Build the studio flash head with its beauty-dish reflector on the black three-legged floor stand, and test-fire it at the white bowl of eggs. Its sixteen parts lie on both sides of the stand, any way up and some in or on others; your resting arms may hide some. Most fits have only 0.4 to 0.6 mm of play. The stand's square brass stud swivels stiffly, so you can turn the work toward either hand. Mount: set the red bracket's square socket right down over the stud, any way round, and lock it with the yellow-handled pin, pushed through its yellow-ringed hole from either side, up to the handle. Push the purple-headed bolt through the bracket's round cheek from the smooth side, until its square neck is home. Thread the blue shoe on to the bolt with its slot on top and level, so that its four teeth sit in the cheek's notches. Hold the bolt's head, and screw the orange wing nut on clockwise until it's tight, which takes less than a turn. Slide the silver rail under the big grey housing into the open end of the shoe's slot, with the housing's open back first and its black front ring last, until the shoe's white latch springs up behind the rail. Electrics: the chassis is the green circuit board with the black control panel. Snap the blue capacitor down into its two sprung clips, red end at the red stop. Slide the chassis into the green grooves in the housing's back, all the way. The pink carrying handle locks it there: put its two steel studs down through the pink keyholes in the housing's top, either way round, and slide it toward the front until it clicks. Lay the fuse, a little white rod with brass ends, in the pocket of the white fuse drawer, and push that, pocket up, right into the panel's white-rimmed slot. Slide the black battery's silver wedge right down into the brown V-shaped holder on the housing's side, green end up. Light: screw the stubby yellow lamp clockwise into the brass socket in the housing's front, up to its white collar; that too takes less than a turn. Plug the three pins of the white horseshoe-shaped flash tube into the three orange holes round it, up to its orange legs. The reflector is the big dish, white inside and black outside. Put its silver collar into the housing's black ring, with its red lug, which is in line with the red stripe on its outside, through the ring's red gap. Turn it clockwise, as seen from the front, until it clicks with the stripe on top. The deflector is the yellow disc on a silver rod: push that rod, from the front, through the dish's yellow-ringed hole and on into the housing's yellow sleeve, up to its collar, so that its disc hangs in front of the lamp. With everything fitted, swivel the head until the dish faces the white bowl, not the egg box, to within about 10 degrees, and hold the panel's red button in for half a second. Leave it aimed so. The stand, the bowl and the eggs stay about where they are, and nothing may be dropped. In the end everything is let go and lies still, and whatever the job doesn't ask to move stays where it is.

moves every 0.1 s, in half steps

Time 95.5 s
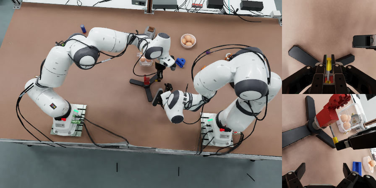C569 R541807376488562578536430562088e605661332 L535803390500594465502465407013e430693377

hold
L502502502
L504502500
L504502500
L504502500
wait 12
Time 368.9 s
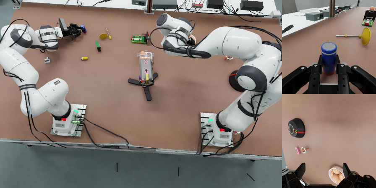C569 R576758425554584508416553511088e616659338 L385813513587526542543500410030e330715397

R514514501492504490500
R510514504494504492500
R506512504496502494500
R502506504
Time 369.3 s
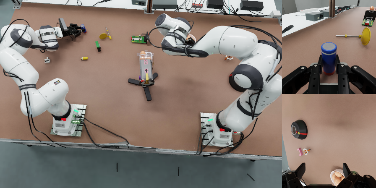C569 R578760425557582504418557511088e614660340 L385813513587526542543500410030e330715397

hold
R500496498
R500494496
R500494496
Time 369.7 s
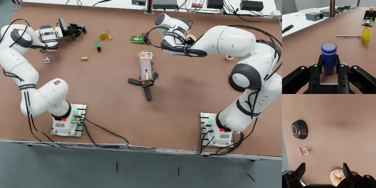C569 R577760426558581504419557510088e613660341 L385813513587526542543500410030e330715397

R502496494
R502496494
R502496496
R504496496
R504496496
R504498496
R504498496
R504502496
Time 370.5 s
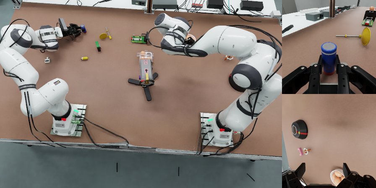C569 R577760426558582504418557510088e614660341 L385813513587526542543500410030e330715397

R504504496
R504504496
R504504498
hold
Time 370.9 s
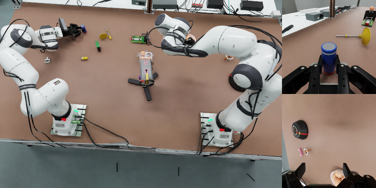C569 R578760425558581504419557510088e614660340 L385813513587526542543500410030e330715397

hold
hold
R491512520496514510500
R481524537493528518500
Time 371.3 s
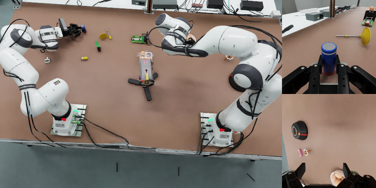C569 R578760424556583502418556511088e614660341 L385813513587526542543500410030e330715397

R472536557489538524500 L500480498
R463542578489544526500 L500458498
R452554590487546525500 L506432498500500512490
R442564592487546525500 L512410496501498524490
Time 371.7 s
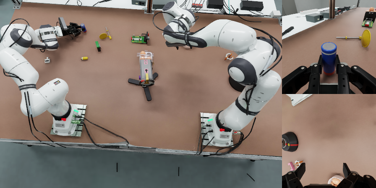C569 R575764431541590486414543526088e613663348 L385810514587526542543502410030e331712397

R436568593487544523500 L531404487502496540490
R436568591489544522500 L553410474500494552490
R449554572493534514500 L550438462498496546490
R453548566494532512500 L562454453498498546490
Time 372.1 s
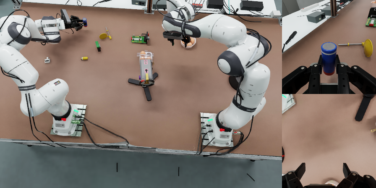C569 R569772440525593474415534540088e609671359 L393798516580540545544511411030e338698394

R450546562494530512500 L562466449498498544490
R448544558493532514500 L562470453498496544490
R448548562493532514500 L570470455498498542490
R451552564493532514500 L574470455500498542490
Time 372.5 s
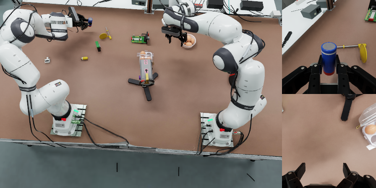C569 R563777446512594469418527551088e607677366 L404794513572553544541518411030e348687393

R450556562492532512500 L576468457498498542490
R458548550494524508500 L552474462499496534490
R454548550494524510500 L552474462499498532490
R450548550494526512500 L552476462499498532490
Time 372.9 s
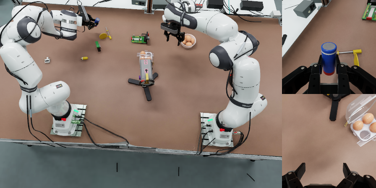C569 R559782452501594465423523559088e607683372 L417791510564563544538524411030e359681392

R446552554495530514500 L558478462497498536490
R456548550496524510500 L545482466499498532490
R456552552496524510500 L549480468499500534490
R450554552494526512500 L549480468499500534490
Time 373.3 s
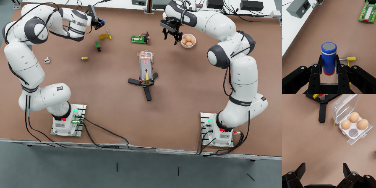C569 R554786458489593464429518568088e607688377 L430790507556571543535527410030e369678391

R444558554495530516500 L555480468499500536490
R454552546496524512500 L537478472501500530490
R454556550494524512500 L543476474503500530490
R450558552495528514500 L545476474503500532490
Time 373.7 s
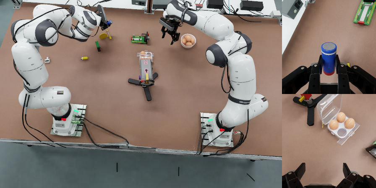C569 R549791463477591464436514575088e608694381 L441790504547578541531529409030e381676389

R444558554495528516500 L545478474501500532490
R444564560495530518500 L555476474501500532490
R444566560495532518500 L565474475503500532490
R446566558495532518500 L563474477503502530490
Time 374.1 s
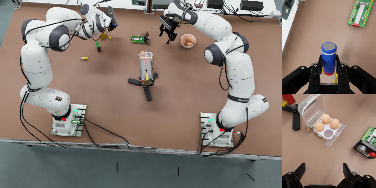C569 R543796470463587468446508584088e609700385 L452791501535585540525532409030e395675385

R448564556495530518500 L567476479501502530490
R448562552495530518500 L569480483499504530490
R448560552495530518500 L572482487499504530490
R458550540495524514500 L552486498501502522490
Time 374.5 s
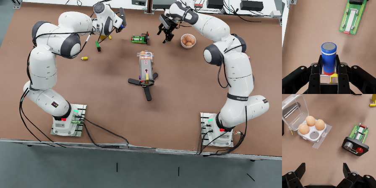C569 R538802477450583473458504590088e611707388 L465789496524589537519533408030e408676379

R460548538495522514500 L554496504501502524490
R460548540495524514500 L556506506499504528490
R458550544495526516500 L566510505497504532490
R465548535495522514500 L559506512501504526490
